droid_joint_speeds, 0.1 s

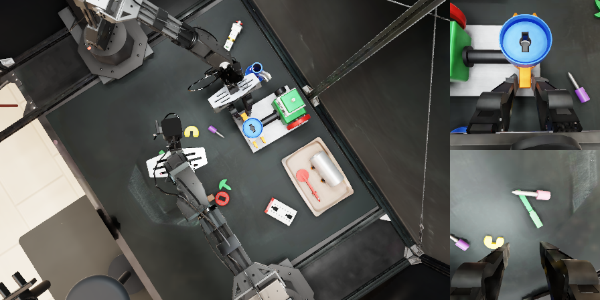R joints 1 24 -11 4 61 21, -21 56 120, -10 27 -96, -92 33 19, 36. L joints 37 13 26 -40 34 -107, 213 55 61, -4 -55 -83, -100 5 1, 16. Camera 92 -31 1059, 2 3 -100, 84 -55 0

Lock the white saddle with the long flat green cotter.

[0.33, 0.70, -0.64, -0.27, 0.22, -0.73, 0.47, 0.04, 0.01, -0.01, 0.08, 0.07, -0.04, 1.00]
